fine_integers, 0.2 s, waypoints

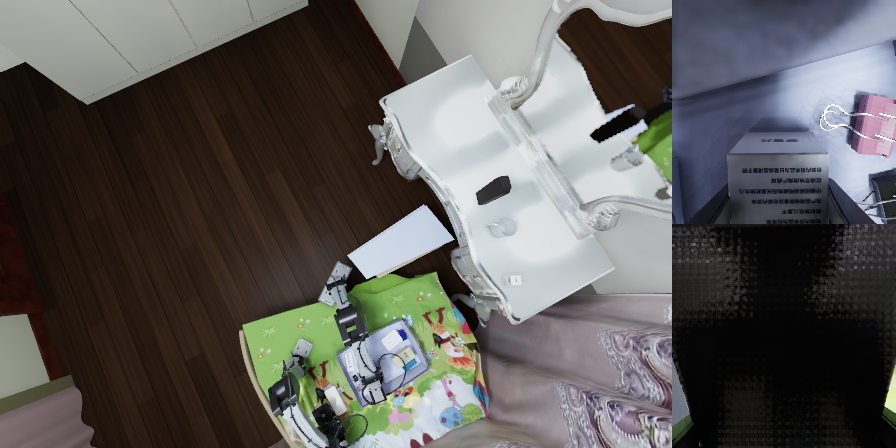R 224 -306 178, -2 0 -100, -55 -84 1, 73. L 329 -106 42, 22 -25 -94, -76 -66 0, 41. Camera 1 203 1585, -8 16 -98, 89 45 0
22396,-30619,17835,30076,-8998,-293,7308,32879,-10628,4242,26996,-12320,4646,4081

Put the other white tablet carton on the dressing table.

22413,-30627,17806,30075,-8998,-284,7018,32736,-10516,4132,26939,-12416,4613,3516
